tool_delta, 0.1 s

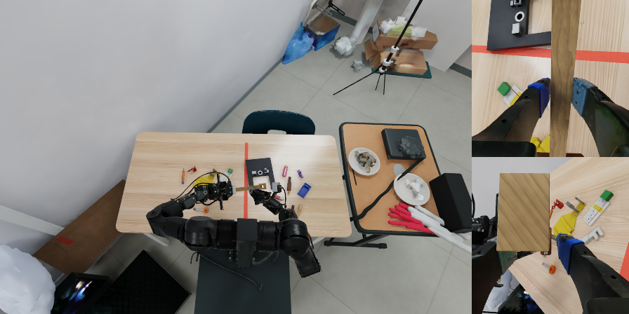R 71 1131 413, -72 19 67, 51 80 33, 35. L -23 1186 429, 65 69 31, 11 32 -94, 18. Camera 1328, 0 89 46, 100 0 0

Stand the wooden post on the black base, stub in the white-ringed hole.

R499500502499500500499 L499502500499500499482
